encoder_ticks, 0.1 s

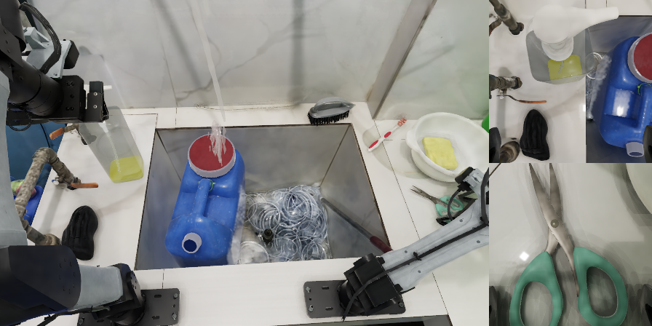R joints -72 125 82 -59 -32 -112, 192 -529 14, 44 34 -83, 60 -80 0, 98. L joints 14 77 97 -84 5 12, 272 281 312, 44 1 -90, 0 -100 -1, 98. Camera -117 0 721, 55 -2 -83, -5 -100 0
1234,3466,2978,1374,1686,770,98,2205,2926,3152,1090,2108,2189,98

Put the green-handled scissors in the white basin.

1240,3466,2965,1376,1697,766,56,2205,2926,3152,1090,2108,2189,98
